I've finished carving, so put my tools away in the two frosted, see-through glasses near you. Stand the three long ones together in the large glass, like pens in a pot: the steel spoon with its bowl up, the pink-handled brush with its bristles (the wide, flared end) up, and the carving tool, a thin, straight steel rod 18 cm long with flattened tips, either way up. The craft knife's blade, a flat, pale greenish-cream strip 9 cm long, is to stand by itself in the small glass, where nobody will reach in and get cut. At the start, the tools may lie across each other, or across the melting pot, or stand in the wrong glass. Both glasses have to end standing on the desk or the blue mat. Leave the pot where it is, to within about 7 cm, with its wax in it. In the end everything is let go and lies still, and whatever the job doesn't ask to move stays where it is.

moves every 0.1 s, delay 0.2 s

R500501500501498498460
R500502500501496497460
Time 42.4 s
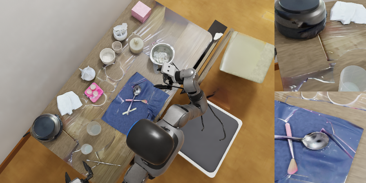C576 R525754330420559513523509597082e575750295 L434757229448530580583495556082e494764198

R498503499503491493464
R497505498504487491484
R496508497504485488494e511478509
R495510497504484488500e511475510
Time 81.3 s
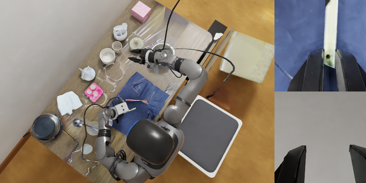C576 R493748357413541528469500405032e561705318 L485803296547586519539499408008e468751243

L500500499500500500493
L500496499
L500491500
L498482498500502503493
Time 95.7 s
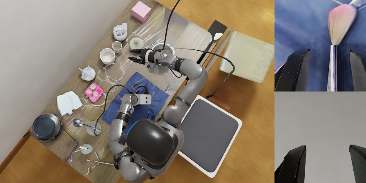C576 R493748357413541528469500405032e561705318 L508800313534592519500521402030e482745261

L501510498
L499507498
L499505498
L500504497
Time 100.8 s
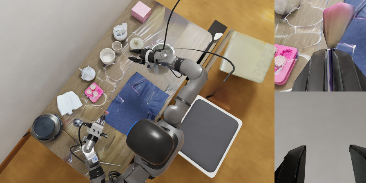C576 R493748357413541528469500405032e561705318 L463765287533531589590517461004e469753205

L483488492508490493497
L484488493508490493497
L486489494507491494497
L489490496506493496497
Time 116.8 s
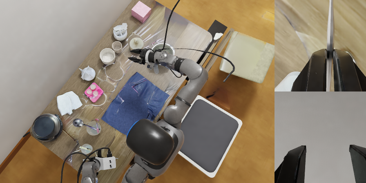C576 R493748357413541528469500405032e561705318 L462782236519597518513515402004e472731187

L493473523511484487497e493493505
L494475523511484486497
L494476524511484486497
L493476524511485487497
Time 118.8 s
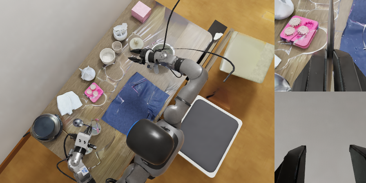C576 R493748357413541528469500405032e561705318 L450755273522542588595511471004e467741197

L497492508508492494497
L497493506508492495497
L497494507508492495497
L498494507508493495497
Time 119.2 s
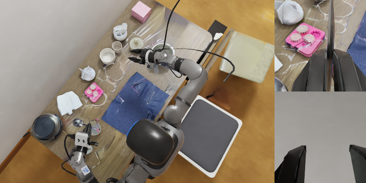C576 R493748357413541528469500405032e561705318 L449755276515534593599503483004e468745197

L497495505506495497497
L498496504505496498497
L498495503504497500497
L499493502504499501497
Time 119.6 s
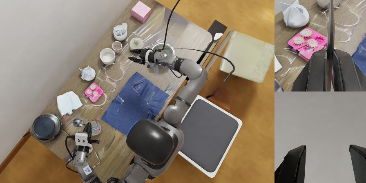C576 R493748357413541528469500405032e561705318 L448757277509529595600497492004e470748197

L500491502503500502497
L500491502503500502497
L500491502503501501497
L500492501503501501497
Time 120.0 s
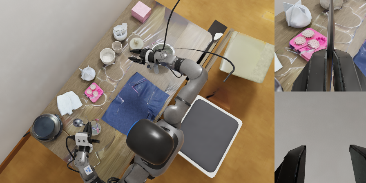C576 R493748357413541528469500405032e561705318 L448757278507527596600496494004e471749197

L500493501
L499494501
L500497501
hold
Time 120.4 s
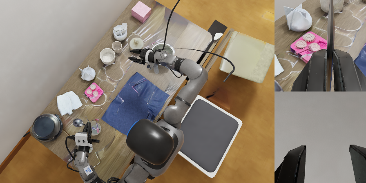C576 R493748357413541528469500405032e561705318 L448756278507526596600497494004e471749197

hold
hold
L500510499
L500521498
L500530498
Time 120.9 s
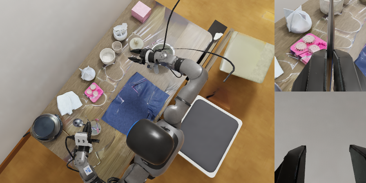C576 R493748357413541528469500405032e561705318 L448755278507524597600497493004e471749197

L500530498
L500526498
L501522497
L501519498
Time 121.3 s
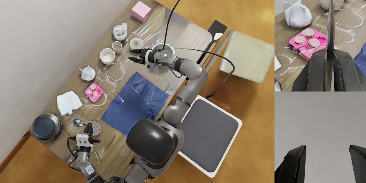C576 R493748357413541528469500405032e561705318 L447763278507523597600497494004e473752198

L502516498
L502514499
L502513498
L502513499
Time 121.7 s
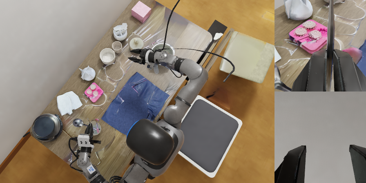C576 R493748357413541528469500405032e561705318 L447768277507524597600498494004e475754199

L503513499
L503512499
L503509499
L503506499
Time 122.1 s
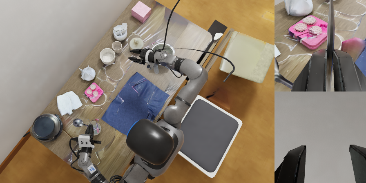C576 R493748357413541528469500405032e561705318 L447771277507524597600498494004e475755199

L503504499
L503504499
L503504499
L503504499
L503503500
L502502500
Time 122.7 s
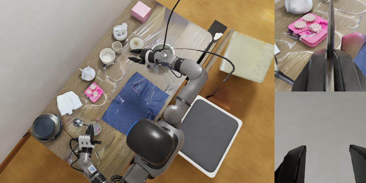C576 R493748357413541528469500405032e561705318 L447772277507524597600498494004e476756199

hold
hold
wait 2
L500500500500500500527
L500500500500500500527
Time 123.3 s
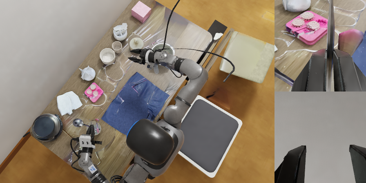C576 R493748357413541528469500405032e561705318 L448773277507525597600497493004e476756199

L500500500500500500519
hold
hold
hold
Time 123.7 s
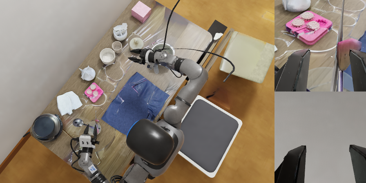C576 R493748357413541528469500405032e561705318 L448773277507525597600497493030e476756199

hold
L500498496
L499496492
L498488481
L496481473
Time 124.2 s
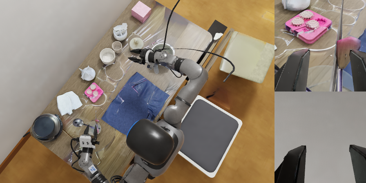C576 R493748357413541528469500405032e561705318 L448773276507526596600497493030e476755198

L496471464
L495465461
L495470468503499501500
L495478481504499501500
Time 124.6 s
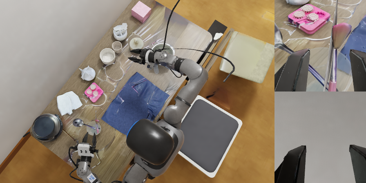C576 R493748357413541528469500405032e561705318 L448769265508528596600496493030e478750191

L495485488503499502500
L496490490
L496493491
L496493492
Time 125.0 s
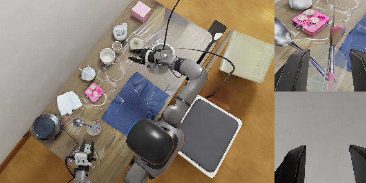C576 R493748357413541528469500405032e561705318 L447763258507526596600497493030e481745186

L496495494
L496498493
L497501493
L497501494
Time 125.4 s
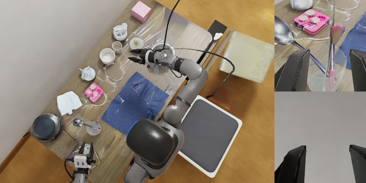C576 R493748357413541528469500405032e561705318 L447761256507525596600498493030e481744185

L497500496
L497500497
L497500498
L497500498
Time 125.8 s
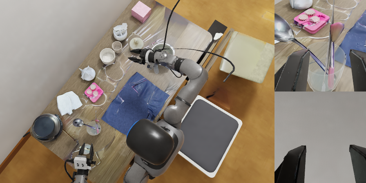C576 R493748357413541528469500405032e561705318 L447762254507525597600498493030e482744185

L497500498
L497500498
hold
hold
hold
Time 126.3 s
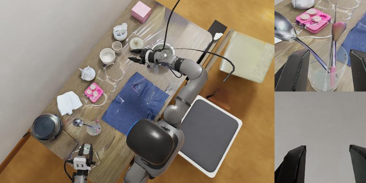C576 R493748357413541528469500405032e561705318 L446762254506525597600498494030e482744185

hold
hold
hold
hold
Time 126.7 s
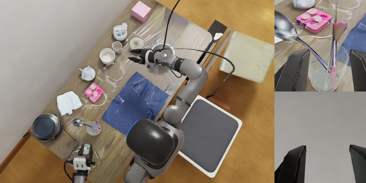C576 R493748357413541528469500405032e561705318 L446762254506525597600498494030e482744185

hold
hold
hold
hold
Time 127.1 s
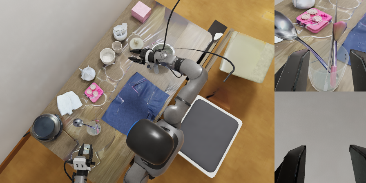C576 R493748357413541528469500405032e561705318 L446762254506525597600498494030e482744185

hold
hold
hold
hold
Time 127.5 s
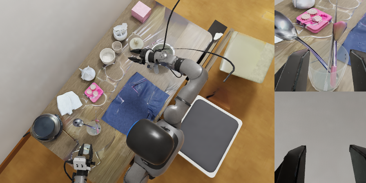C576 R493748357413541528469500405032e561705318 L446762254506525597600498494030e482744185

done
